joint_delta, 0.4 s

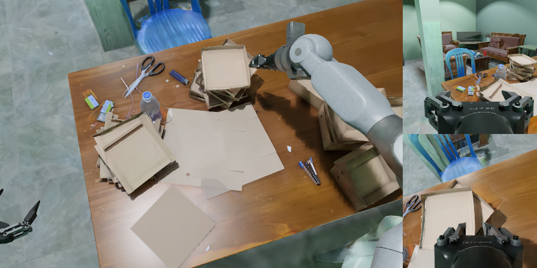R joints 32 63 -88 50 144 -41 17, 787 -208 194, 51 24 -83, -2 -96 -29, 33. L joints 96 -57 -89 -110 -30 33 61, 417 462 264, 88 -38 -27, -39 -92 1, 102. Camera 153 37 1106, 41 -5 -91, -11 -99 0

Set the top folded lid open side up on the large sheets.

R479524496458490500476499
